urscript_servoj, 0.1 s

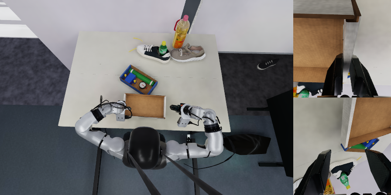R joints -70 -102 46 -6 0 -68 51, 240 -158 202, 33 42 -85, -7 91 42, 52. L joints -79 83 -68 -27 23 -34 -69, 262 146 109, 36 -3 -93, 1 100 -3, 9. Camera 14 4 1000, 33 0 -95, 6 -100 2
servoj([-1.2304, -1.7798, 0.7965, -0.1025, 0.0060, -1.1798, 0.8919]) # right
rq_move(93) # right
servoj([-1.3711, 1.4495, -1.1849, -0.4775, 0.4024, -0.5957, -1.2112]) # left
rq_move(228) # left

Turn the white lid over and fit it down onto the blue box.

servoj([-1.2501, -1.8166, 0.8027, -0.0123, 0.2150, -1.2495, 0.9080]) # right
rq_move(81) # right
servoj([-1.3738, 1.4672, -1.1401, -0.3797, 0.4171, -0.7361, -1.0751]) # left
rq_move(255) # left
